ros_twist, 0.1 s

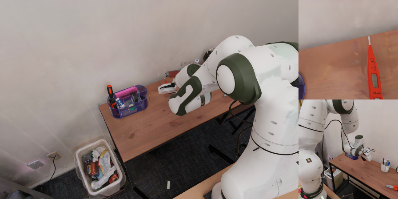R 553 -57 78, 42 1 -91, -23 -96 -12, 17. Camera 41 357 1031, 47 -25 -85, -47 -88 0

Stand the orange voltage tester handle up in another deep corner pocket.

twist: {linear: {x: -0.001, y: 0.005, z: 0.117}, angular: {x: 0.46, y: 0.28, z: -0.45}}
gripper: {position: 0.000}
